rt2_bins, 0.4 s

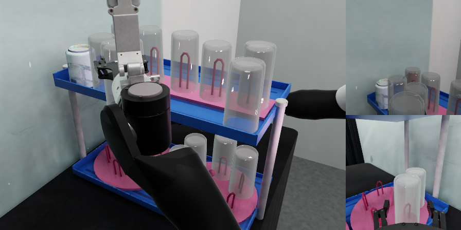R 621 -157 138, 65 76 1, 76 -65 0, 71. L 542 149 436, 72 -69 -2, -69 -72 1, 53. Camera 165 589 631, 44 -75 -49, -86 -50 0

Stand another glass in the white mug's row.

0 128 128 128 128 128 128 1 106 89 131 126 129 124 106
